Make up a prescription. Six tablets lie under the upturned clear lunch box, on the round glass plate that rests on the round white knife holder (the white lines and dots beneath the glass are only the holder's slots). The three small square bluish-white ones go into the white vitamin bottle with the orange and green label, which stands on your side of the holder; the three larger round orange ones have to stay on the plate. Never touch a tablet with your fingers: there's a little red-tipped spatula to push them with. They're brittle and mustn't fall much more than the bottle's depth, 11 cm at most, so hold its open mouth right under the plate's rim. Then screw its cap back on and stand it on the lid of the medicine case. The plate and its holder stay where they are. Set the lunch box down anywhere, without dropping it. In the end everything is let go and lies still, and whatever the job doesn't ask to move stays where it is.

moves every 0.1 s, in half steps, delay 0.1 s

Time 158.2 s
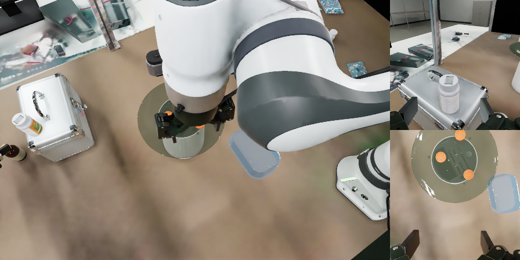C566 R499625302501600501596499528088e619558304 L368657315546536581587500451088e400558192

hold
hold
hold
hold
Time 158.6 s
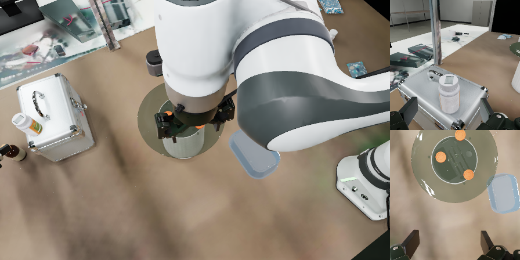C566 R499625302501600501596499528088e619558304 L368657315546536581587500451088e400558192

hold
hold
hold
hold
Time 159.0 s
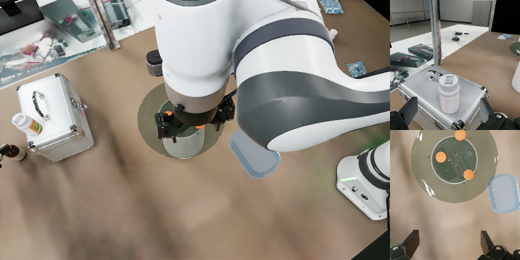C566 R499625302501600501596499528088e619558304 L368657315546536581587500451088e400558192

done
